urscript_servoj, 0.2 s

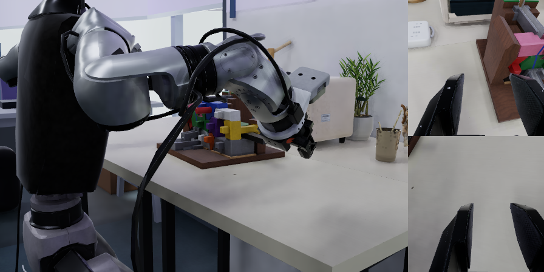R joints 24 -66 -43 -15 61 49 33, 235 -301 98, 74 34 -59, 26 -94 -22, 34. L joints 24 67 42 -25 -76 41 -12, 282 262 154, 86 -28 -43, -27 -96 9, 43. Camera -232 -733 236, 55 81 -19, 83 -56 0
servoj([0.4254, -1.1441, -0.7476, -0.2637, 1.0658, 0.8581, 0.5785]) # right
rq_move(150) # right
servoj([0.4216, 1.1726, 0.7282, -0.4447, -1.3321, 0.7090, -0.2122]) # left
rq_move(122) # left

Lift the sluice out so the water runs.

servoj([0.3431, 1.1997, 0.6360, -0.5161, -1.3346, 0.6713, -0.1795]) # left
rq_move(126) # left
